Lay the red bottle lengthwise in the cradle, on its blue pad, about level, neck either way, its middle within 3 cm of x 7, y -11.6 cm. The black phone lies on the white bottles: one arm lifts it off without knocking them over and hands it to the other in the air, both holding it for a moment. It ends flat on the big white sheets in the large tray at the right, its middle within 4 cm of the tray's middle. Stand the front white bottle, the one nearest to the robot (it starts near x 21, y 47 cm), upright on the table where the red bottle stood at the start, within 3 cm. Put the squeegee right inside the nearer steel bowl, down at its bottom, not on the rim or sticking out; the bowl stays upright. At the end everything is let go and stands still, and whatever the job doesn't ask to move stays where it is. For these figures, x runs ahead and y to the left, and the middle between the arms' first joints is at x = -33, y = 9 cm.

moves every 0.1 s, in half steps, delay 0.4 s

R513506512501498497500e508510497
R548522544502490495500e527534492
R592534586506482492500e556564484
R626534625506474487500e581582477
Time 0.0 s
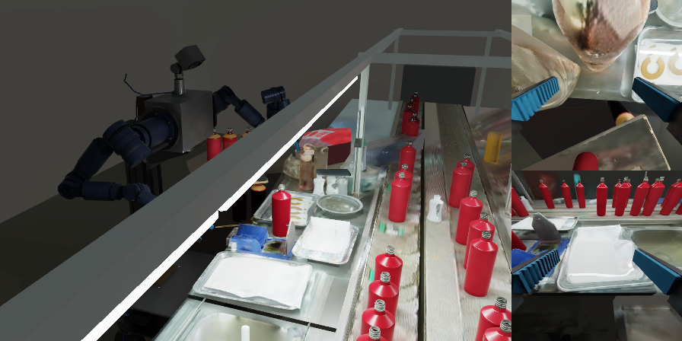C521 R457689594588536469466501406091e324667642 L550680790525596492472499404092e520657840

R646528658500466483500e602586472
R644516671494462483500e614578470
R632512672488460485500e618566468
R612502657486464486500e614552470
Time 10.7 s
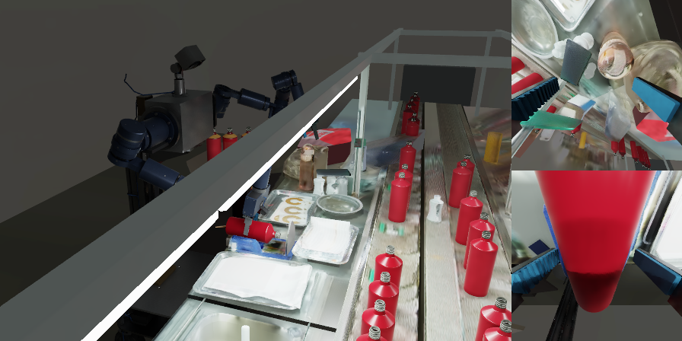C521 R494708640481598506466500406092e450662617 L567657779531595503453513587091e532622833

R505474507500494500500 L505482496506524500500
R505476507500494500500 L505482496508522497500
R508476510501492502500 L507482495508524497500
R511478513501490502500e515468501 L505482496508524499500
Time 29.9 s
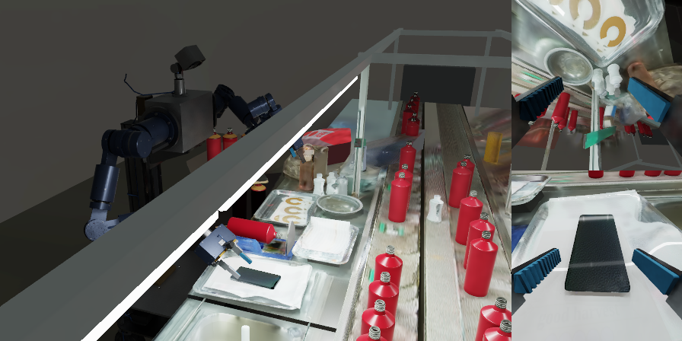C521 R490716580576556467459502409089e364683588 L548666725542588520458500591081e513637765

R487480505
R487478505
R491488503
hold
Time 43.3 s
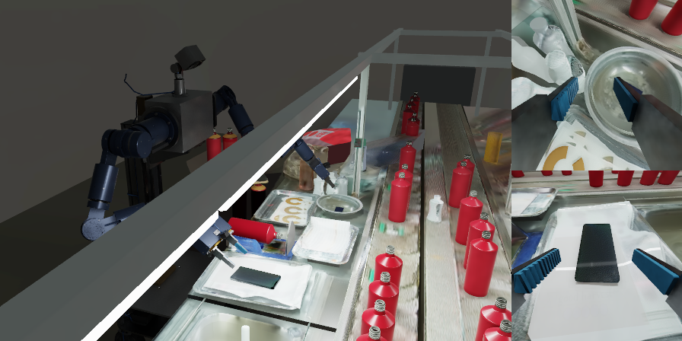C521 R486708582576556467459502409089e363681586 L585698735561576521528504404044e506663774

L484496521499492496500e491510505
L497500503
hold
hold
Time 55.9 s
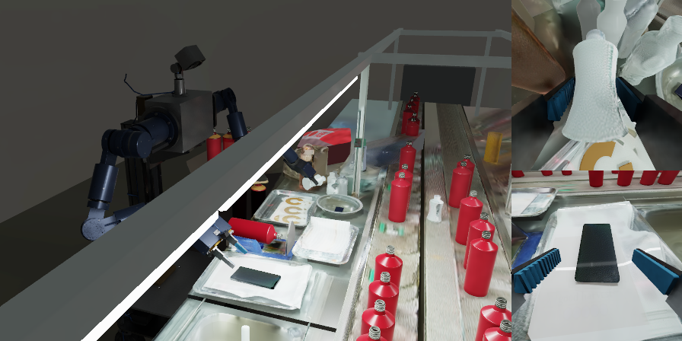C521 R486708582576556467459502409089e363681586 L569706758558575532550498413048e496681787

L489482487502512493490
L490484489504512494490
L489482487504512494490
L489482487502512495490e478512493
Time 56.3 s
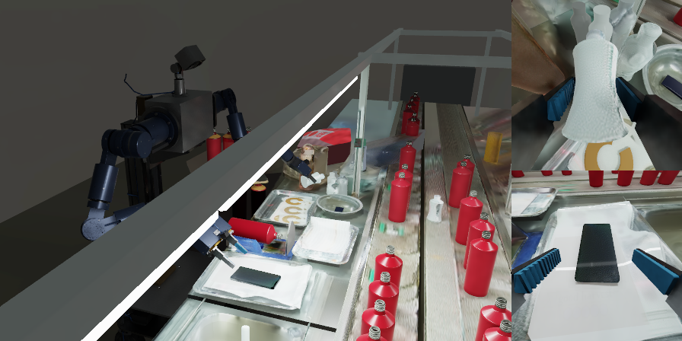C521 R486708582576556467459502409089e363681586 L567702756564571528542498409048e495682788

L489482487502512495490e474514492
L488482485502512495490
L491482486502512495490
L495490493501508497490
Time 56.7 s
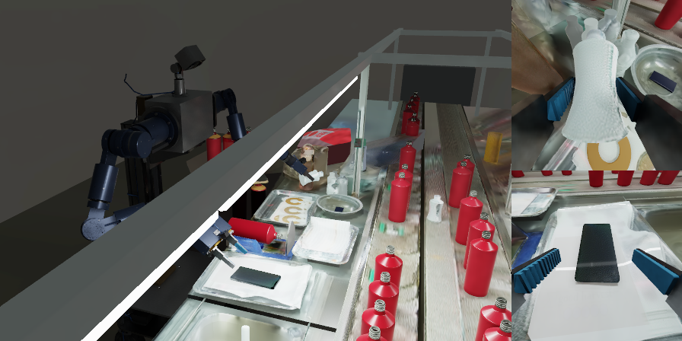C521 R486708582576556467459502409089e363681586 L564698753570567524533499406048e494683789

Le485506495
Le485506493
hold
hold
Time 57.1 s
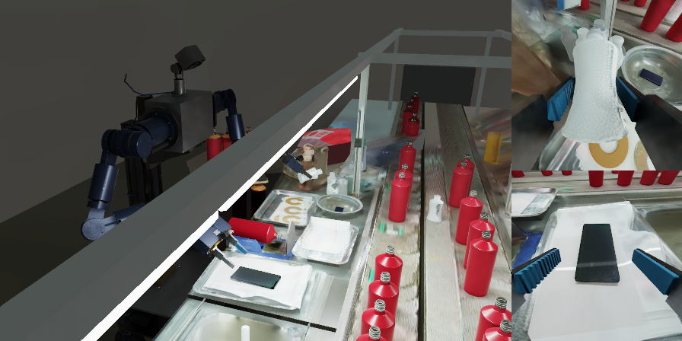C521 R486708582576556467459502409089e363681586 L562695750574565519525499403048e491685789

hold
L500500494500502500490e499500498
L501504474501514504490e501498497
L501506449501530510490e506496498
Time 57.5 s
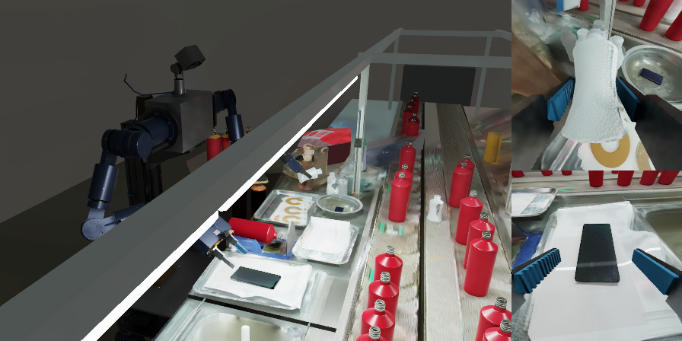C521 R486708582576556467459502409089e363681586 L562695751574565518524500403048e490686789

L498506424503544514490e511492496
L493502403501556515490e513490495
L483496387498564513490e515488495
L468486375497570510490e518488496
L456474371495574504490e518486496
L443460370492578501490e518486496
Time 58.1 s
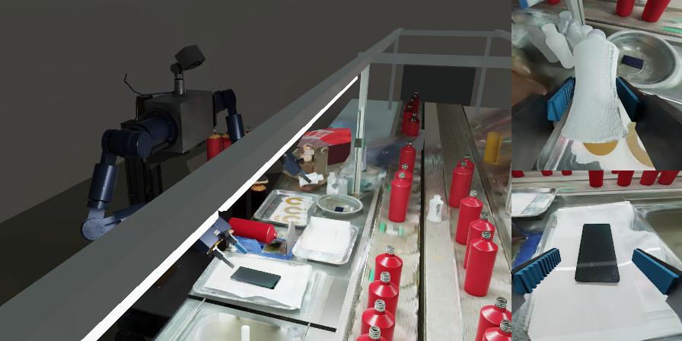C521 R486708582576556467459502409089e363681586 L562696738571570501497504400048e491685788

L433446379488574496490e517486494
L427438390485570493490e516486496
L423432404481564490490e516488496
L428432424481554490490e512490498
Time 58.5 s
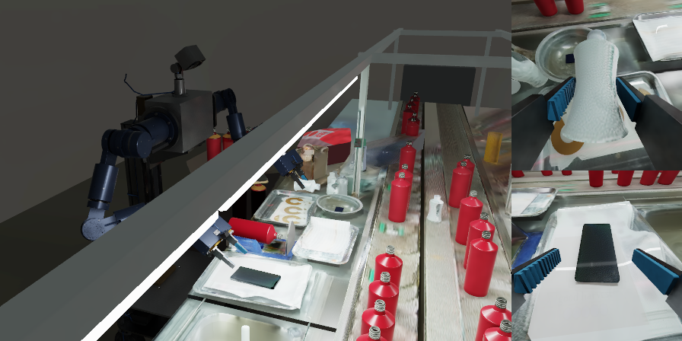C521 R486708582576556467459502409089e363681586 L554693711557574463445500416048e494682787

L437438442483544489490e511490496
L452450460486532490490e508492497
L470470477492518494490e506494498
L491490493497506499490e503496497
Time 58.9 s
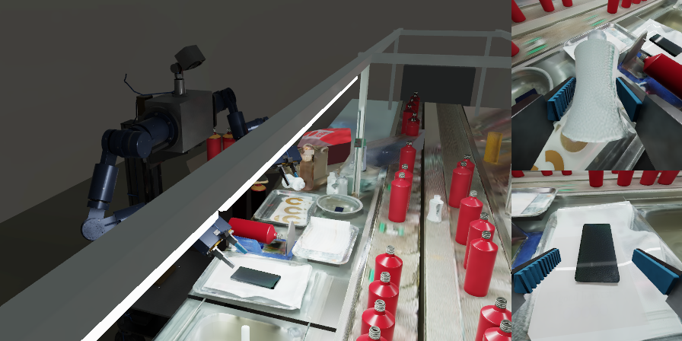C521 R486708582576556467459502409089e363681586 L538679688533565432411498454048e498679786

hold
hold
hold
hold
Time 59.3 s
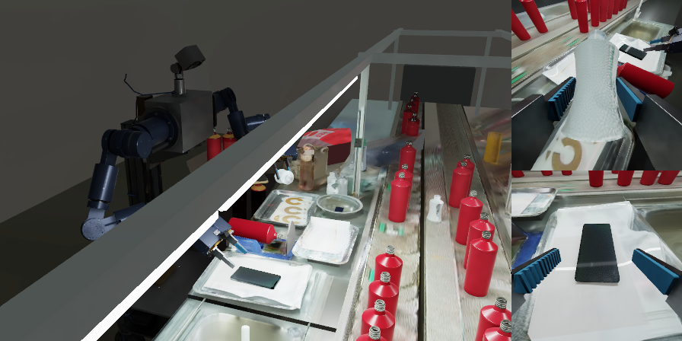C521 R486708582576556467459502409089e363681586 L529671681522557421404500473048e499678786

R510498509506500498500e506502500
R538492542522500490500e529510503
R573476584542498481500e555520506
R600456624557494475500e582524509
R614432657569490473500e604522512
R615406680576486475500e620516514
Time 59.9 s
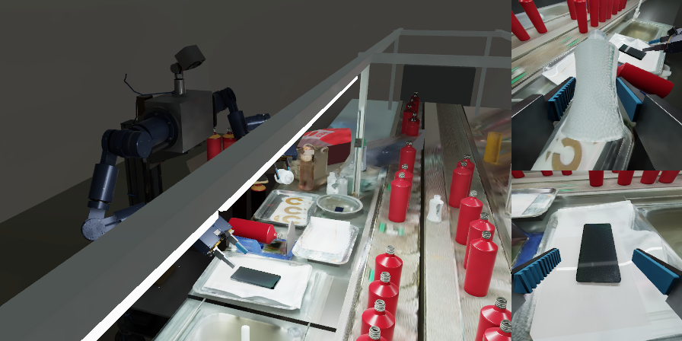C521 R488707584577556469459506409089e365682586 L529671681522557421404500474048e499678786

R603386692576480481500e629504515
R581374696572476487500e629492515
R557374683565476492500e616482516
R533388658553476494500e598476514
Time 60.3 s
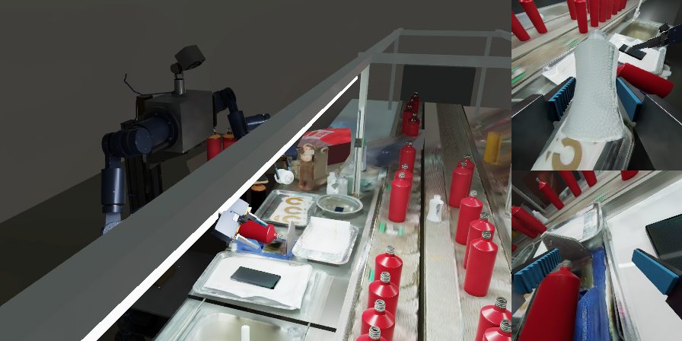C521 R508697612587549498468553421089e382685588 L529671681522557421404500474048e499678786

R516412622537478497500e574478510
R507448572522486501500e545484507
R501478527509496501500e518494504
R499496504
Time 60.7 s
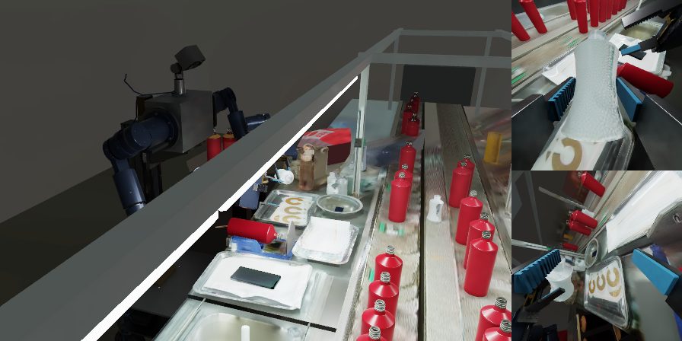C521 R523672651588534534484588455089e406684591 L529671681522557421404500474048e499678786

hold
hold
hold
R508502504500500500489
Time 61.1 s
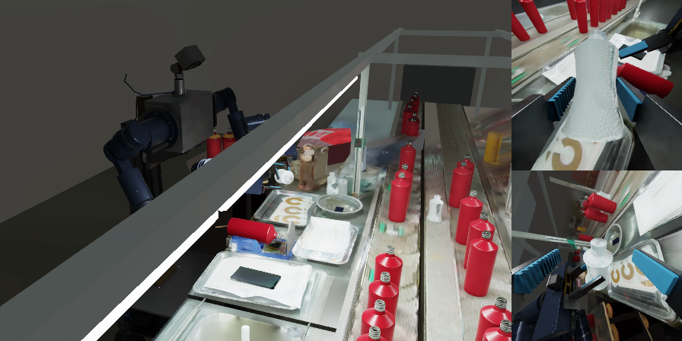C521 R525663664584528546487593467089e415681592 L529671681522557421404500474048e499678786

R515506507500500500489
R510504505
R510502503500500500487
R513504506500500500487
R511504507
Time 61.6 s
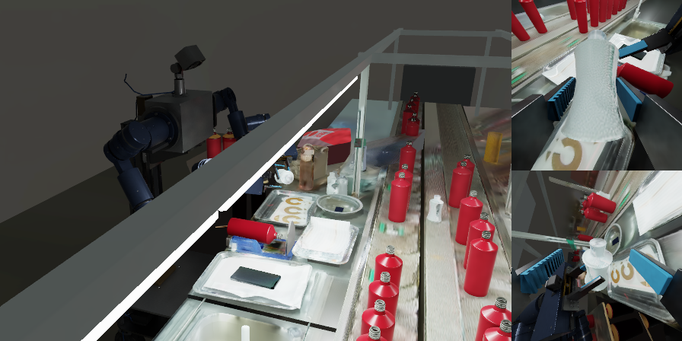C521 R526663665584528546487593467081e416681593 L529671681522557421404500474048e499678786

R510504505500498500487
R510504505500498500488
R510504503
R508502504
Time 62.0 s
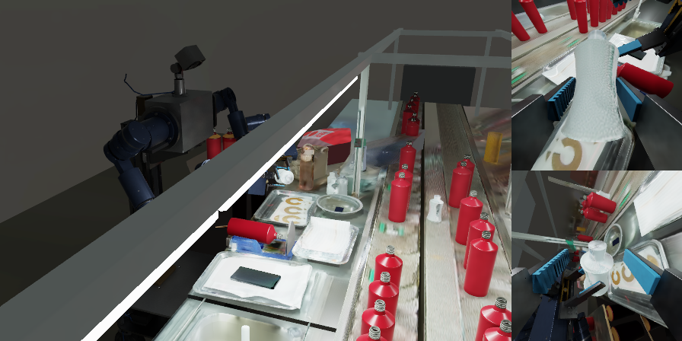C521 R528664666584528545486593467067e417681594 L529671681522557421404500474048e499678786

R508502504500500500488
R508502504500500500488
R506502504500500500495
R505502502
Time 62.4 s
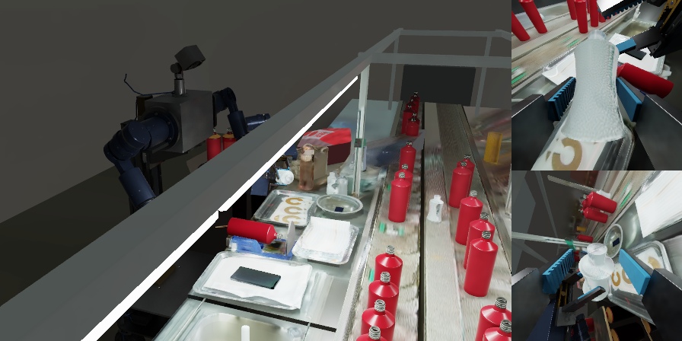C521 R530665666584528546487593467056e419681594 L529671681522557421404500474048e499678786

R505502502
R505502502
hold
R503500501
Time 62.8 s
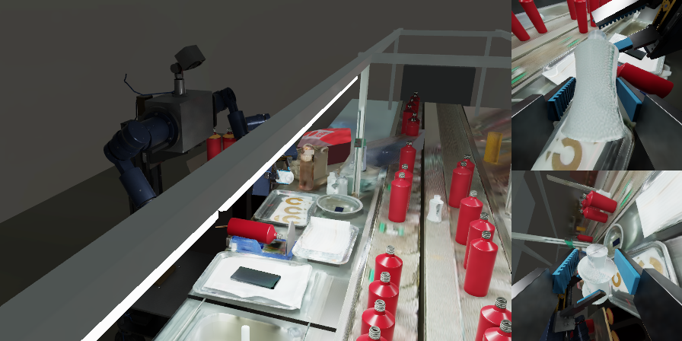C521 R532665667584528546487593467044e419681595 L529671681522557421404500474048e499678786

R503502503
R505502502
R505502502
R503500503
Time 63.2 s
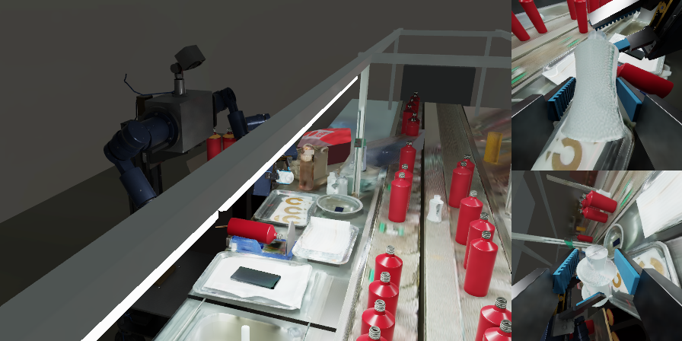C521 R532666667584528546487593467044e420681596 L529671681522557421404500474048e499678786

R503500503
R505502502
hold
hold
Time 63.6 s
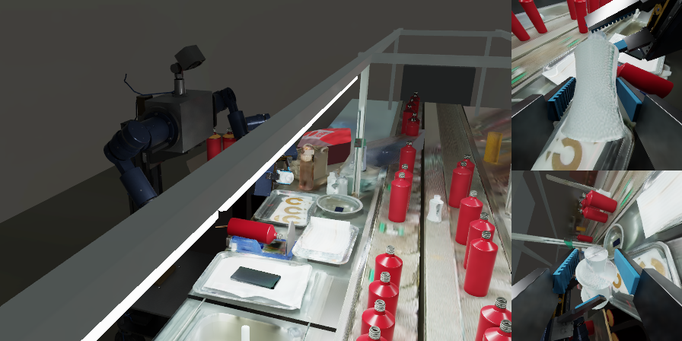C521 R533666668584528546487594467044e420680596 L529671681522557421404500474048e499678786

R503500501
R503500503
R503500501500500500467
R500500500500500500467
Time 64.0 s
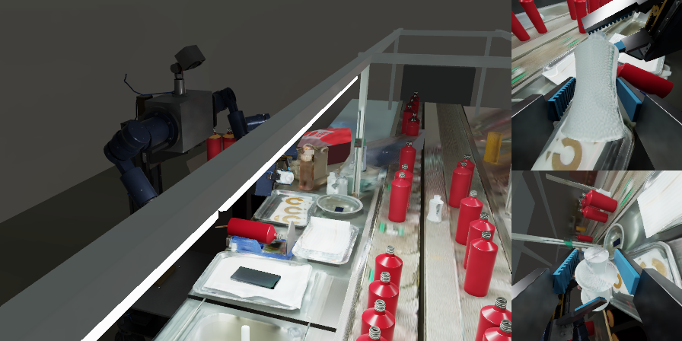C521 R534666668584528546486594467044e421680596 L529671681522557421404500474048e499678786

R500502500500500500485
R500502500500500500486
R500500500500500500486
R500500500500500500486
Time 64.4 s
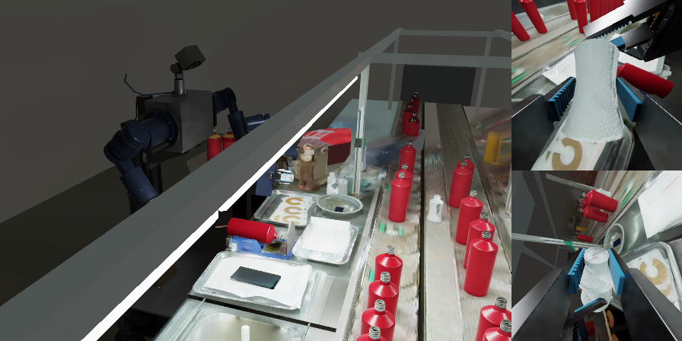C521 R534666669584528546487593467027e421680597 L529671681522557421404500474048e499678786

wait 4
L498500501500500500531
L500500500500500500531
L500500500500500500518
hold
hold
